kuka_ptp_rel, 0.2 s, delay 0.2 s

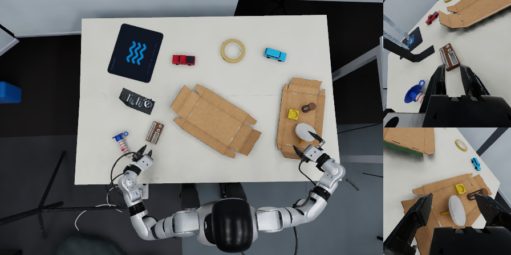R joints -5 -60 -26 35 15 -22 70, 273 -358 107, 72 42 -55, 68 -60 43, 80. L joints 10 51 27 2 -12 -4 -52, 263 300 76, 75 -39 -53, -63 -67 -40, 26. Camera 224 109 1222, 11 0 -99, -4 -100 0

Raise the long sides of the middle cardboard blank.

L: PTP_REL {A1 -0.70, A2 -0.50, A3 -3.78, A4 -3.88, A5 7.42, A6 -0.52, A7 4.51}
L: GRIP(24.0)
